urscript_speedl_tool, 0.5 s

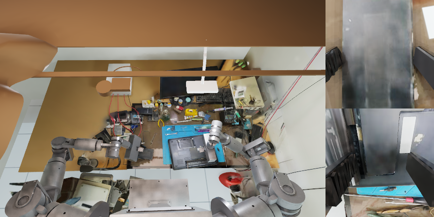R 328 1179 276, 10 99 1, -12 0 99, 55. L -120 1253 284, 48 88 -7, -14 0 -99, 79. Camera 1269, 2 89 46, 100 -2 0

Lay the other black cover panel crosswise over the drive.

speedl(in_tool([0.000, 0.000, 0.000, 0.00, 0.00, 0.00]), a=5) # right
rq_move(109) # right
speedl(in_tool([0.042, -0.021, 0.012, 0.01, 0.23, 0.01]), a=5) # left
rq_move(54) # left
